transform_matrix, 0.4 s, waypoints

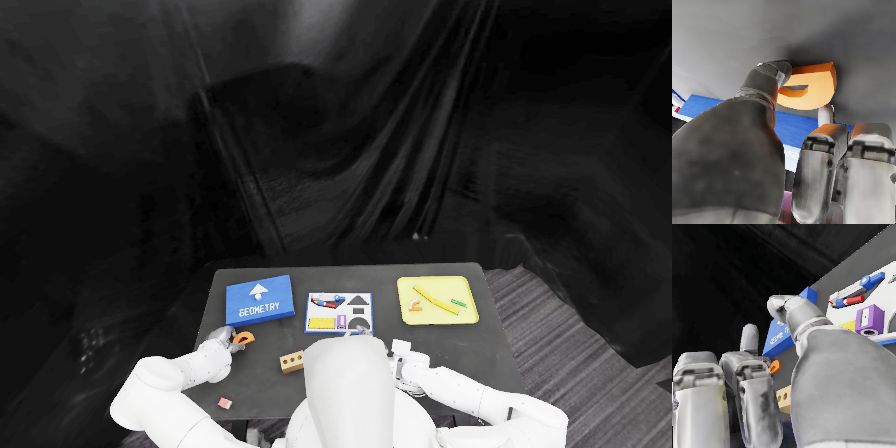R 387 -30 215, 90 38 21, 42 -89 -16, 23, tips -44 -80 197, -42 -109 196, -22 -77 99, -3 -78 93, 16 -85 82. L 461 406 12, 15 -20 -97, 76 65 -2, 44, tips -53 66 199, -52 120 198, -28 75 100, -8 77 94, 9 86 86. Camera -46 25 1231, 66 -2 -75, -7 -100 -3
right matrix: -0.130 0.417 0.900 0.387 -0.232 -0.895 0.381 -0.030 0.964 -0.159 0.213 0.215; gripper: 0.023; thumb: -0.044 -0.080 0.197; index: -0.042 -0.109 0.196; middle: -0.022 -0.077 0.099; ring: -0.003 -0.078 0.093; little: 0.016 -0.085 0.082
left matrix: -0.631 0.762 0.149 0.461 0.734 0.648 -0.203 0.406 -0.251 -0.019 -0.968 0.012; gripper: 0.044; thumb: -0.053 0.066 0.199; index: -0.052 0.120 0.198; middle: -0.028 0.075 0.100; ring: -0.008 0.077 0.094; little: 0.009 0.086 0.086

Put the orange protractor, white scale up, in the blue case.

right matrix: -0.307 0.392 0.867 0.391 -0.053 -0.917 0.396 -0.029 0.950 0.075 0.302 0.211; gripper: 0.059; thumb: -0.052 -0.065 0.201; index: -0.050 -0.130 0.201
left matrix: -0.633 0.759 0.149 0.462 0.732 0.650 -0.202 0.406 -0.251 -0.019 -0.968 0.028; gripper: 0.000; index: -0.053 0.120 0.198
